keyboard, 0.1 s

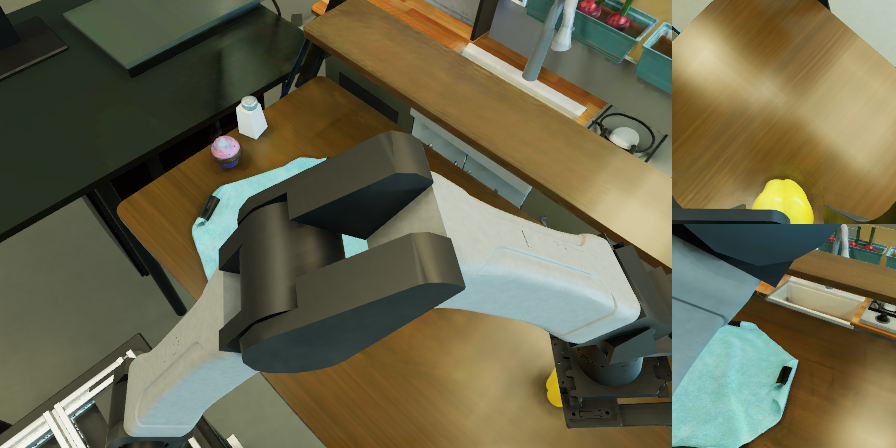R 267 589 165, 40 92 -3, -6 -1 -100, 68. Camera 619, 0 83 55, 100 0 0

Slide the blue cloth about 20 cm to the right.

> a9 r8 w2 x1
